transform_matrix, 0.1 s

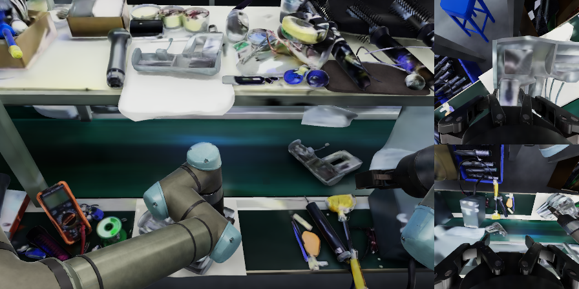R 372 -360 428, 48 0 -88, 0 100 -1, 87. L 444 -22 99, -7 -8 -99, 56 82 -11, 54. Camera -4 -4 952, 68 -3 -73, -2 -100 2
right matrix: -0.875 -0.005 0.484 0.372 -0.007 1.000 -0.002 -0.360 -0.484 -0.005 -0.875 0.428; gripper: 0.087
left matrix: -0.828 0.557 -0.073 0.444 0.561 0.824 -0.080 -0.022 0.016 -0.107 -0.994 0.099; gripper: 0.054

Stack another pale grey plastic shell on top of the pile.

left matrix: -0.827 0.557 -0.074 0.444 0.561 0.824 -0.079 -0.022 0.017 -0.107 -0.994 0.099; gripper: 0.067
